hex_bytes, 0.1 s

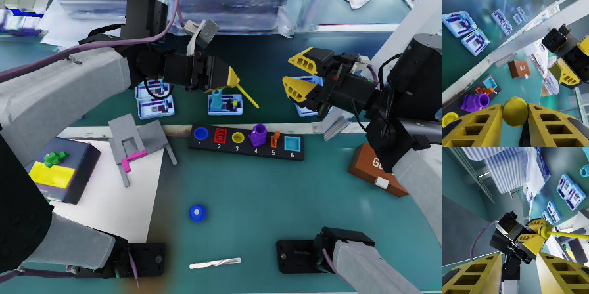R 131 313 294, -79 16 60, -8 93 -36, 33. L 19 363 315, 94 34 4, 31 -81 -50, 22. Camera 590, 0 91 41, 100 0 0

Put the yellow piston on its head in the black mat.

800800800800800800A40828817810787864759EC2
